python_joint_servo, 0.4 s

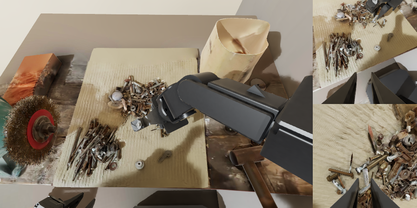R joints -74 -8 109 -36 -35 51 23, 531 84 23, 13 19 -97, 88 43 20, 19. L joints 39 -72 -82 136 64 43 -24, 317 242 137, 64 -28 -72, -41 -91 0, 24. Camera 355 109 507, 42 -2 -91, 0 -100 1
right.servo_j([-1.287, -0.134, 1.898, -0.623, -0.614, 0.892, 0.400])
right.gripper.move(0.019)
left.servo_j([0.685, -1.253, -1.438, 2.375, 1.117, 0.748, -0.420])
left.gripper.move(0.024)

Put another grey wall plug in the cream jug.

right.servo_j([-1.270, -0.146, 1.908, -0.596, -0.594, 0.885, 0.376])
right.gripper.move(0.018)
